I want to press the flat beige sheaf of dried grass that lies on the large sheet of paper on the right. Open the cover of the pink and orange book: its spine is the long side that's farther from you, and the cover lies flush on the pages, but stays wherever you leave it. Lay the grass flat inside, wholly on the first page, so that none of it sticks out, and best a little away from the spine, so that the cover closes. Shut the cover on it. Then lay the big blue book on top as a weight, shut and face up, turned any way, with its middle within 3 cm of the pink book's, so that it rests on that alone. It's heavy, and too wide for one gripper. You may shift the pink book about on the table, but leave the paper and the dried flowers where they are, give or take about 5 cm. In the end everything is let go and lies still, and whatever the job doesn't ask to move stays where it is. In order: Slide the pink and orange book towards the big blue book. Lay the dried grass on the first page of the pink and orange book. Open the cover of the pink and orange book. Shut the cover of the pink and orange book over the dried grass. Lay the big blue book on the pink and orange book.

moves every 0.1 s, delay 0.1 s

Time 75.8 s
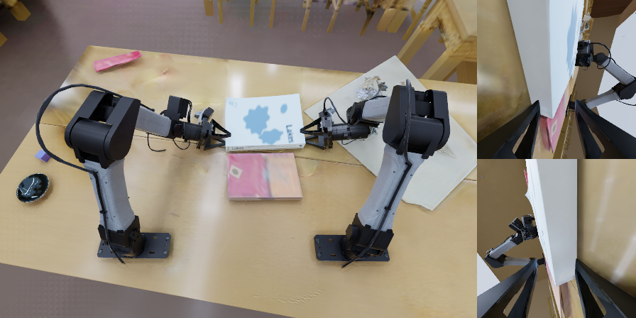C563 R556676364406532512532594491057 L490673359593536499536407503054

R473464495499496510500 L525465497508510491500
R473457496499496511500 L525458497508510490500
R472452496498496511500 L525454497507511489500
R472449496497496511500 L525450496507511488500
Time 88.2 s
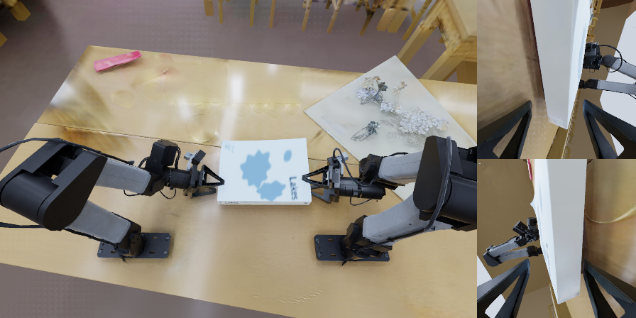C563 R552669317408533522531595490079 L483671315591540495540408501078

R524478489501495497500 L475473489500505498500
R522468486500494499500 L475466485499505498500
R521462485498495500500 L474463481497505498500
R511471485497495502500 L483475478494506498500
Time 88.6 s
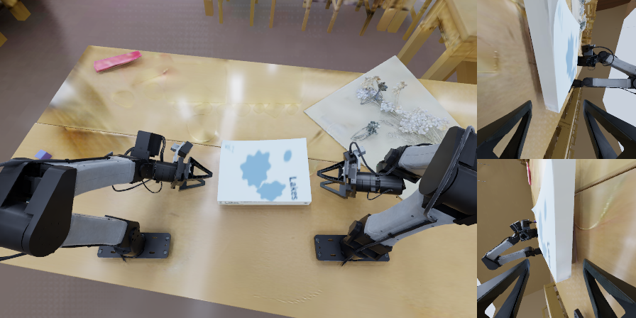C563 R563664318410537524537593494079 L475663318591540498540409497078

R501481485497495502500 L493486477493506497500
R495489485497495502500 L500495477493505497500
R495493489498496501500 L501496483495503497500
R497494492 L502495489497502497500
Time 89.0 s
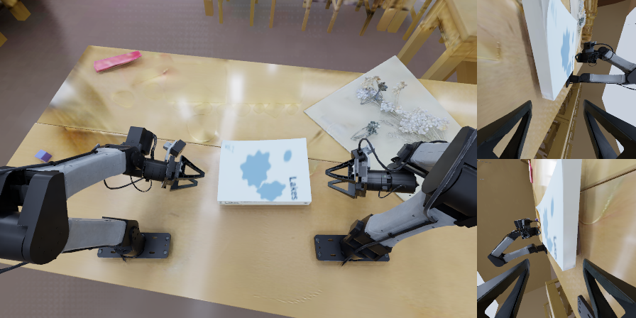C563 R565659316409536522536593493079 L471659315591541494541409498078

R498495494 L502495491498502497500
R498495495 L502495492498501497500
R498496496 L502495493498501497500
R498496496 L502495494498501497500
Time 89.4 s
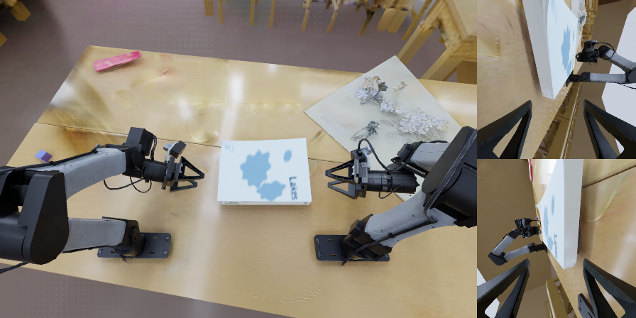C563 R565659316409536521535593493079 L471659315591541493541409499078

R498496496 L502495494499501497500
R498496496 L503495494499501497500
R498496496 L503494494499501496500
R498496496 L502495494499501497500
R499496496 L502495494498501497500
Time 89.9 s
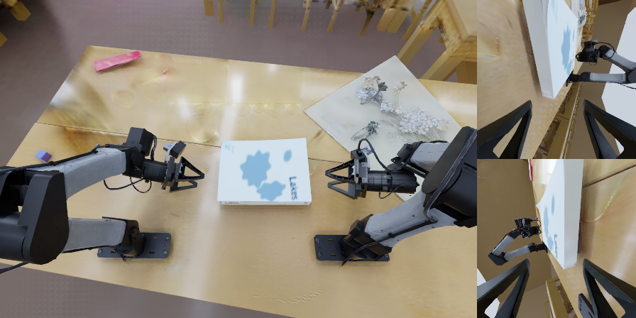C563 R565659316409536520535593493079 L471659314591541493541409499078

R499497497 L503495494499501497500
R499498498 L503495494499501497500
L503495494499501497500
L502495494498501497500
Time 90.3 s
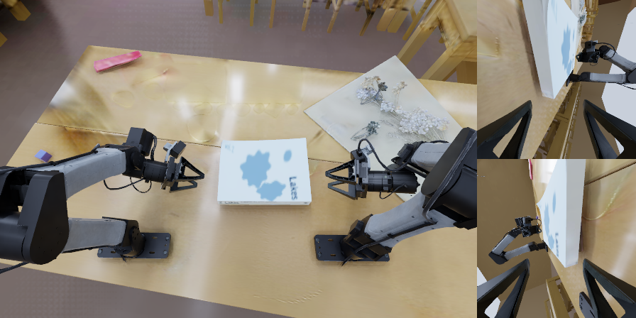C563 R565658315409536519535593493079 L471659314591541493541409499078

L502495494498501497500
L503495494499501497500
L503494494499501497500
L503495494499501497500
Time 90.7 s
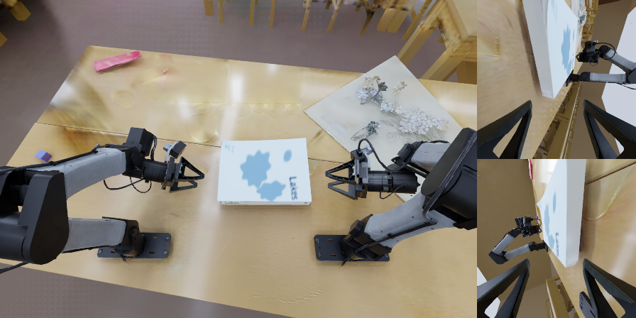C563 R565658315409536519535593493079 L471659314591541493541409499078

L503495494499501497500
L502495494499501497500
L502495494498501497500
L503495494499501497500
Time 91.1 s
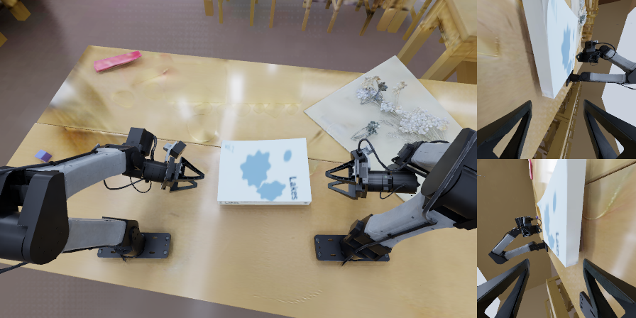C563 R565658315409536519536593493079 L471659314591541493541409499078

L503495494499501497500
L503494495499501497500
L502495494498501497500
L503495494498501497500
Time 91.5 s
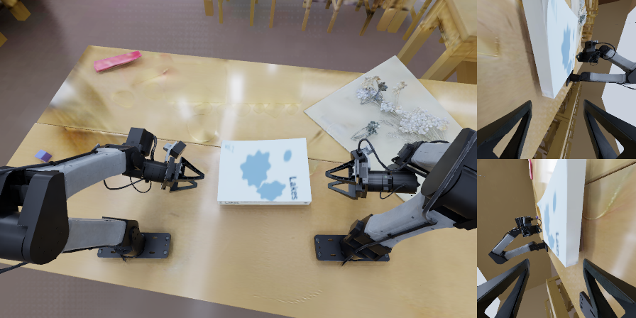C563 R565658315409536519536593493079 L471659314591541493541409499078

L503495495499501497500
L503494495499501497500
L503494495499501497500
L503495495499501497500
L503495495499501497500
done
